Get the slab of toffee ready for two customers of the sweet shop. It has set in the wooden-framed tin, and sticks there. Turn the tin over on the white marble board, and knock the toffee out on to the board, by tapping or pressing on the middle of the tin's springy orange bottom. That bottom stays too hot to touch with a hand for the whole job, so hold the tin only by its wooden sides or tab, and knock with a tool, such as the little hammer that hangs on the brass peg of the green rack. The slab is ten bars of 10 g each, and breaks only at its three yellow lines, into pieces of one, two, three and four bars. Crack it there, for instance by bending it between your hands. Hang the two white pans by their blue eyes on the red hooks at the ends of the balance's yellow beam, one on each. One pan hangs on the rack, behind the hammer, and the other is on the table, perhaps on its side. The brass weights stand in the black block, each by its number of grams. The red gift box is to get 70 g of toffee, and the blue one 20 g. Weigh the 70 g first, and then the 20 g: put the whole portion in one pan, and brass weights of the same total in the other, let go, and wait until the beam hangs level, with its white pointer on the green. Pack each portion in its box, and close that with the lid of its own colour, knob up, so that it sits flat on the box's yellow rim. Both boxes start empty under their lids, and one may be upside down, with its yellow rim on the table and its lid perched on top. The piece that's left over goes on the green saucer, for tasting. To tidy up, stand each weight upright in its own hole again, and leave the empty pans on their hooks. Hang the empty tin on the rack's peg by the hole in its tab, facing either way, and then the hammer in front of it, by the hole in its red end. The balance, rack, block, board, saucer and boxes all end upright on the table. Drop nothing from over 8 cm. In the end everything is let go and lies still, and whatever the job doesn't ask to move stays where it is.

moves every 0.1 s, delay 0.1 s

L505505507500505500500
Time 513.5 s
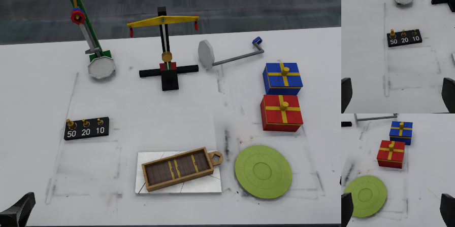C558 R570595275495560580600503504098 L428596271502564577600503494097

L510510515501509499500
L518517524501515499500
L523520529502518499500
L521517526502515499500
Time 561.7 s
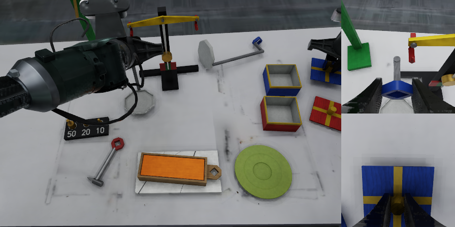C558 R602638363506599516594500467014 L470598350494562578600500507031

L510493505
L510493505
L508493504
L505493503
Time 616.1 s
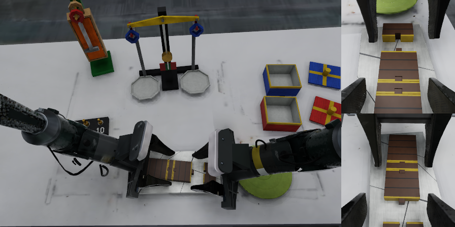C558 R506637292424564507511502599066 L493640296581558490488500401066

R495500505
R497500505
R498500505
R499500505
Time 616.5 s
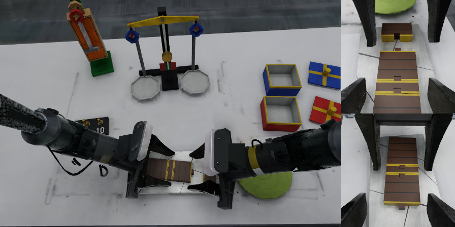C558 R504637292424564507511502599066 L492640296581557489487500401066

R499500505
R499500504
R499500502
hold
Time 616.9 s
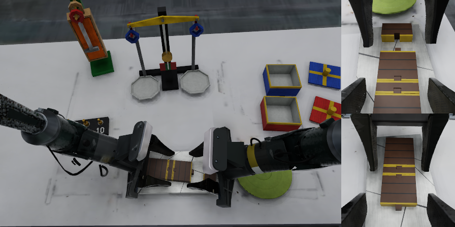C558 R504637293424565508512501599066 L492640296581557489487500401066

hold
hold
R491507502 L501502499
R483513503 L502505499500501501500
R482514504 L502505499
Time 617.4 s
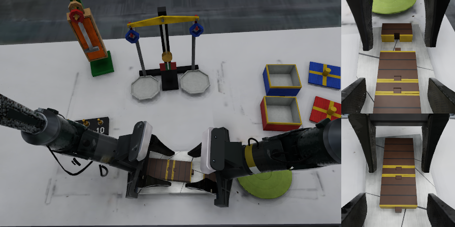C558 R502638293424565508512502599066 L492640296581557489487500401066

R486511503 L501504500
R492506502 L501503500
R496502501 L501503500
R499500501502500501487 L501503500500500501487
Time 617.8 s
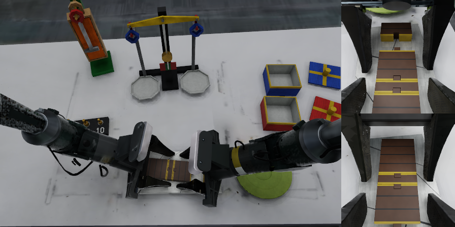C558 R498642294425565509513502599066 L492640295581558489487500401066

R499499500501499501487 L501503500500500501487
R499499499501499501492 L501503501500500501493
R499499498 L500503502
R499499498 L500502502
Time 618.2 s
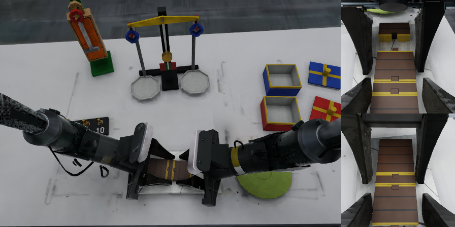C558 R498642294425565509514501599054 L493640295581558488486499401054

R499499498 L500501503
R500499499 L500500502
L501499502
L501499502
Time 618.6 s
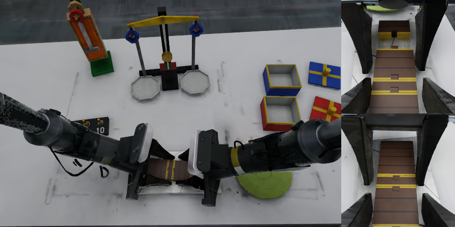C558 R498642294424564509513501599054 L493641295580558488486499401054

R501500499500500499482 L501499502501500499481
R501500499500500499482 L500499501500500499481
R501500500500500499489 L500500500500500499490
R501500501500500499490 L500500500500500500490
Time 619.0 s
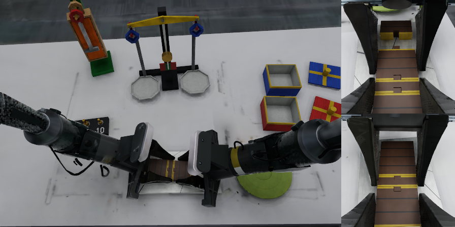C558 R498642294424564509512501599046 L493641295580558489487500401046

R501500501500500499490 L500500499500500500490
hold
hold
R501499500500500494490
R501498500499500488490
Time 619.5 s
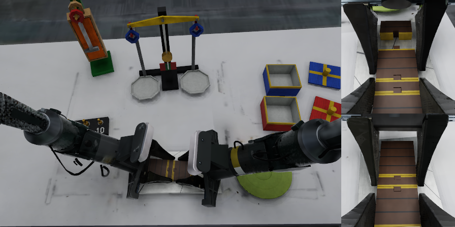C558 R498642294425565509512501599046 L493641295581558489486500401046

R500498501498501484490
R500498500498501482490
R505497500499501488490
R510497500499501494490
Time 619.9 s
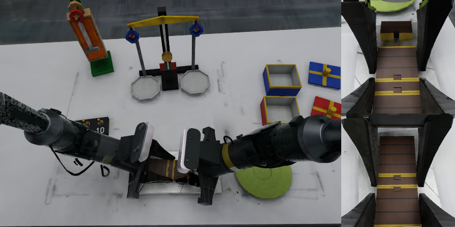C558 R498641294436577507513501599046 L493641295581558489486500401046

R512496499
R515496500 L498501501
R516490505501505501490 L498501501
R513482509502509504490
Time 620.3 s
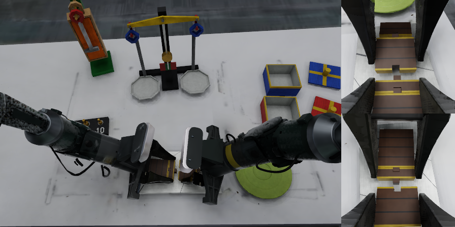C558 R502640294439579508513500599046 L493641295581558489486500401046

R511479521504514506490
R512479533504518507490
R510485530503516505490
R507488533503515505490
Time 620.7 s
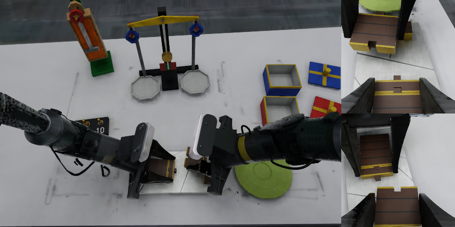C558 R506634300437575519526497596046 L493641295581558489487500401046

R505490538504515505490
R504490541504515505490
R502491544504516505490 L500500499500500500522
R502494546503516505490 L500500500500500500522
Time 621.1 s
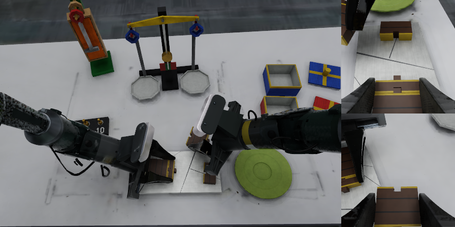C558 R507631311438571532542495591046 L493641295581558489486500401049

R502495548503516505490 L500500500500500500515
R501496550502516504490
R501497550502516504490
R501498550502516504490
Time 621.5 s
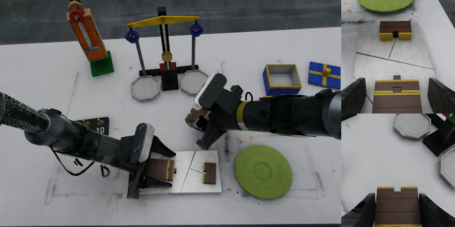C558 R508630326442568545557495582046 L493641295581558489486500401067

R501499536502512504490
R501500536502512504490
R501501540502513504490
R501501546502515504490
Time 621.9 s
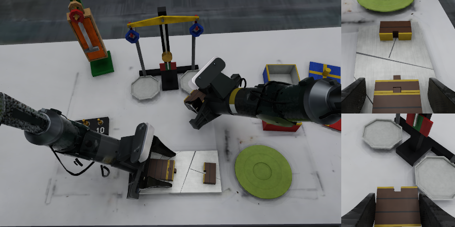C558 R508630338446565554568496573046 L493641295581558489486500401067

R502503545501515504490 L496499501
R502504540501513504490 L492498501
R503504533501511504490 L491498501
R502503528501510503490 L492498500
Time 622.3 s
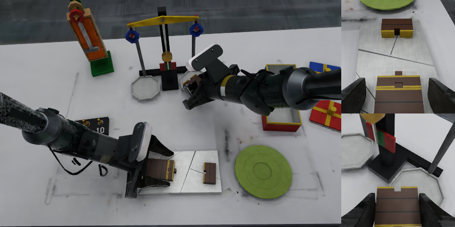C558 R508632351453563562578498562046 L491641296580559489487500401067

R502502520501507502490 L495497499
R501502517501506502490 L495497499
R501504514501505502490 L495496498
R501504513501505502490 L495496498
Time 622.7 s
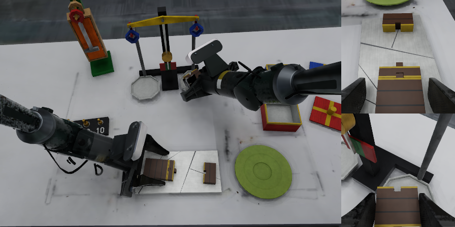C558 R508634356457562565583499556046 L489641297580559490487501401067

R501503513501504502490 L496495498
R500501513502504502490 L497495498
R500501513502504503490 L497495498
R500501513502504503490 L497496498
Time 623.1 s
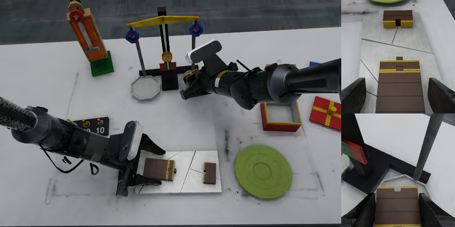C558 R509636359459563566585500553046 L487641297580560490487501401067

R500499511502503502490 L499496498
R499496509503502502490 L500496498
R500495508503502502490 L501496498
R500495507503501502490 L502496498
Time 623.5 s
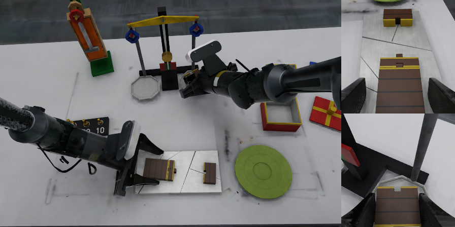C558 R509637360460563566586501551046 L486641297580560490487501401067

R499495506503501501490 L502496498
R499495506503501501490 L502496498
R499496505 L502497498
R499497503 L501499499
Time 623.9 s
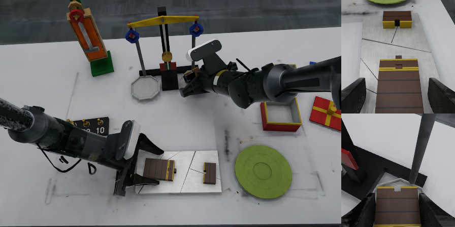C558 R509637361460562568586501550046 L486640297580559489487500401067

R499499502
hold
hold
hold
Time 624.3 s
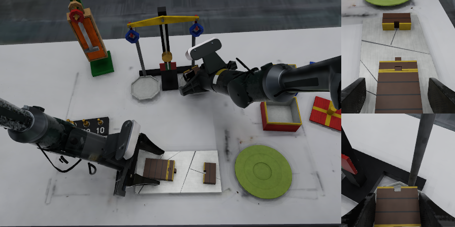C558 R509636362460561569587501550046 L486640297581558489486500401067

hold
R500508499497500499490
R500516499495500498490
R500519499496500498490
R501520498496500498490
R501514498
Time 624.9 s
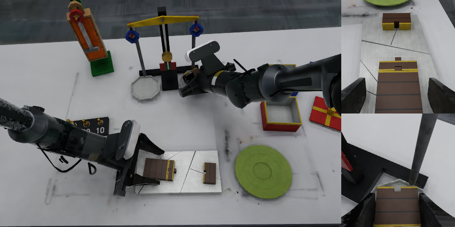C558 R509640362461563567587501550046 L486640297581558489486500401067

R500508499
R501505499
R500502499
R500501499500500500514
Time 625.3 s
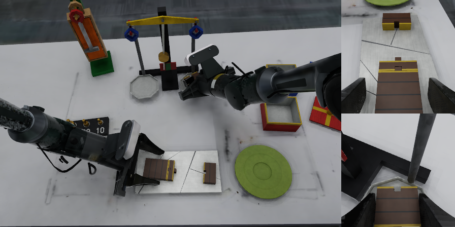C558 R509643362461564566587501550046 L486640297581558489486500401067

R500501499500500500513
R500501499500500500509
hold
R501502499
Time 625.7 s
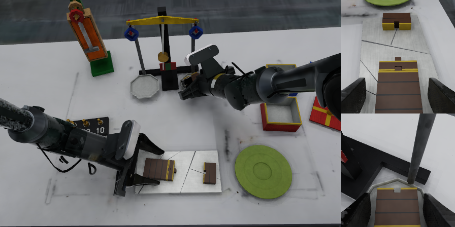C558 R509642362461564566587501550057 L486640297581558489486500401067

R501502499
R503496494
R506490488
R510482482500500500514
R513476480500500500514
R507477471502494500508
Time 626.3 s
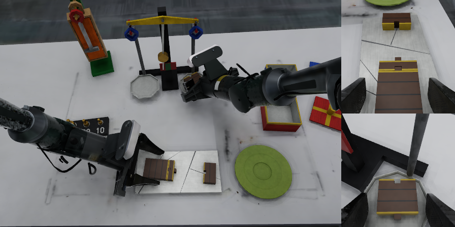C558 R511640358461564566587501550067 L486640296581558489486500401067

R500481463503488499500
R497489470502489499500
R493493469503488500500
R491496464503486500500
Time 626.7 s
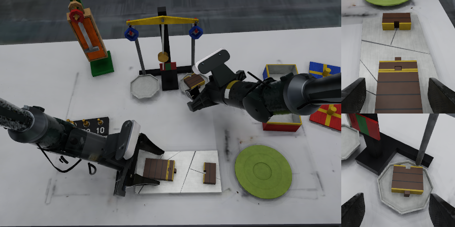C558 R512635349456563564582499558071 L486640296581558489486500401067

R489497459502484500500
R488498457502482501496
R487498456502482501500
R488498456501483501500
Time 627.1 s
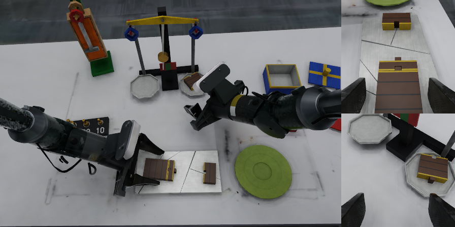C558 R510634336446562557571497570069 L486640296581558489486500401067

R488499456501482501500
R489500455500482502500
R489501457500483502500
R489501456500482502500
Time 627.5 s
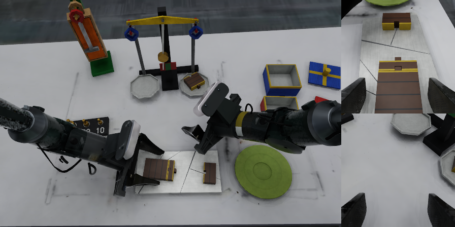C558 R506635323435561546556498583068 L486640296581558489486500401067

R489501455500481502500
R491500460500483502500
R491501462500483501500
R492501466500485501500
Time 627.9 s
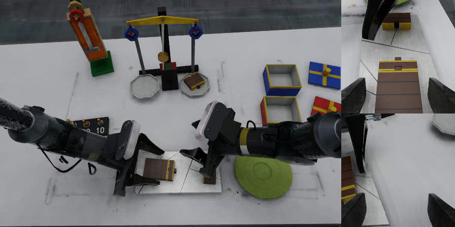C558 R503636310427560532540499592068 L486640296581558489486500401067

R493501469499486501500
R495501473499488501500
R497500481499492501500
R497501484499493501500
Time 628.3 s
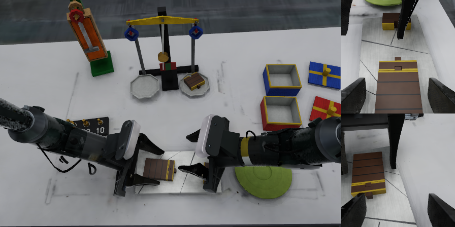C558 R501636302422559522526499596068 L486640296581558489486500401067

R496502485499493500500
R496503485499492500500
R497504485499493500500
R497504487498493500500
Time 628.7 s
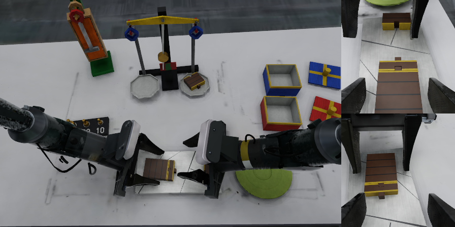C558 R500636298420558517520499598068 L486640296581558489486500401067

R497504487499493500500
R497505487499493500500
R498503491499495500500
R498502494499497500500
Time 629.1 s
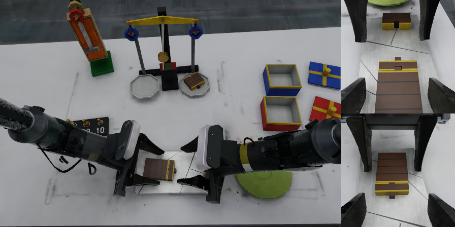C558 R499637295419558511514500599068 L486640296581558489486500401067

R499502496
R499502497
R499501498
R499501498
R499501498
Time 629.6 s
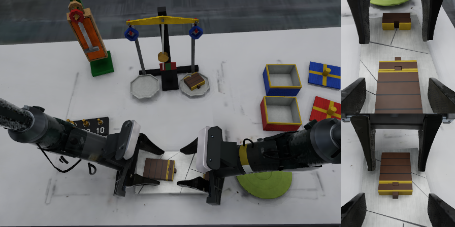C558 R499637294419558510512500599068 L486640296581558489486500401067

hold
hold
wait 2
R493505501 L501502499
R487509501 L502503498500499500500
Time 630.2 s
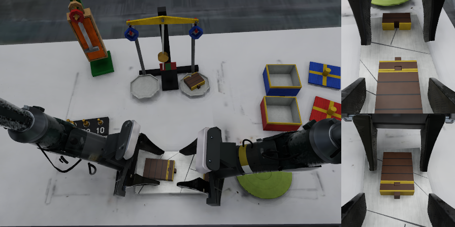C558 R498637294419558509511501599068 L486640296581558489486500401067

R484511502 L502504498
R488507504 L502503499
R490506505 L502502500
R492505504 L501502500
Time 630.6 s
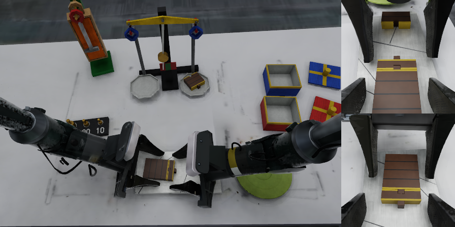C558 R494641293419558507510501599068 L486641296581558489487500401067

R494504504
R496501503
R498500503
R500499503500501500485 L501501500500499500487
